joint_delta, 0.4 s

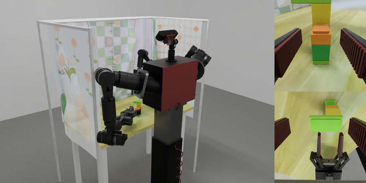R joints -50 93 109 -98 22 135 86, 424 -143 161, -12 22 -97, -87 -50 -1, 80. L joints 89 107 -54 -85 1 3 3, 355 -77 72, 49 -85 -20, -87 -50 0, 55. Camera -1040 1084 895, 72 -60 -34, -64 -77 0

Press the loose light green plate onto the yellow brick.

R511476496512530501514501 L541467511457499490498501
